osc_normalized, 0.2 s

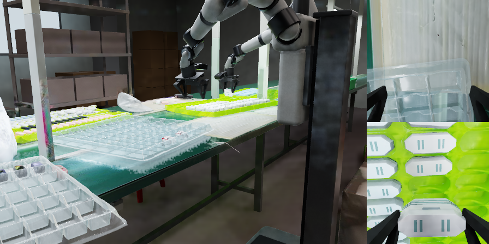R 526 -406 95, 3 -1 -100, 98 -18 3, 64. L 330 214 142, 1 -34 -94, -100 -1 -1, 89. Camera -451 1287 304, 60 -77 -20, -79 -61 -1

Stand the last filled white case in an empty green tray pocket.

[0.019, -0.026, -0.049, 0.011, 0.005, -0.015, 0.48, 0.000, 0.000, 0.000, 0.000, 0.000, 0.000, -1.00]
